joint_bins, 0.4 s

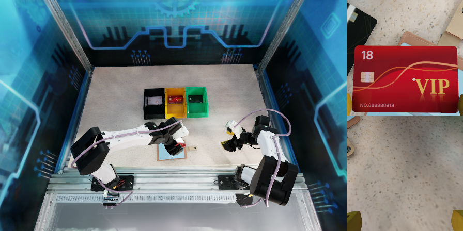R joints -21 65 32 -50 -45 -72, 201 -254 78, 32 64 -70, 83 -54 -11, 71. L joints -57 91 54 -29 1 2, 190 5 60, 20 -35 -92, -87 -50 0, 84. Camera -166 0 942, 50 1 -86, 0 -100 -1

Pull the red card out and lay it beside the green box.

118 131 132 124 132 123 195 114 161 163 121 94 66 217
